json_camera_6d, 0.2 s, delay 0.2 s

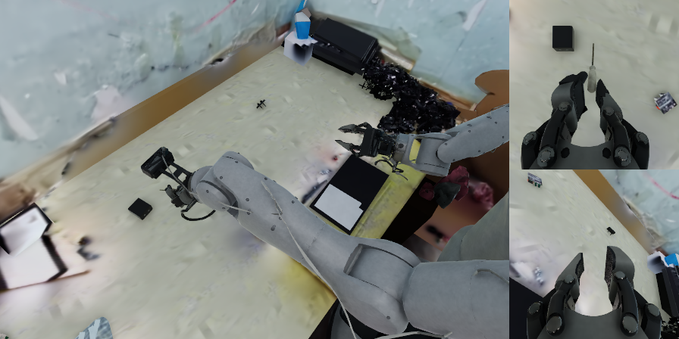R 246 -98 840, -89 -24 38, 24 -97 -7, 29. L -198 58 755, -58 14 80, 52 -70 50, 10. Camera 754, 0 -58 -81
{"right": {"position": [0.246, -0.098, 0.840], "rotation": [-0.381, -0.031, -0.924, 0.236, -0.969, -0.065], "gripper": 0.029}, "left": {"position": [-0.198, 0.058, 0.755], "rotation": [-0.627, -0.704, -0.334, 0.516, -0.696, 0.499], "gripper": 0.010}}

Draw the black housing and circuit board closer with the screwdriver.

{"right": {"position": [0.251, -0.098, 0.843], "rotation": [-0.374, 0.010, -0.928, 0.230, -0.968, -0.103], "gripper": 0.030}, "left": {"position": [-0.215, 0.062, 0.750], "rotation": [-0.632, -0.693, -0.348, 0.496, -0.706, 0.506], "gripper": 0.000}}
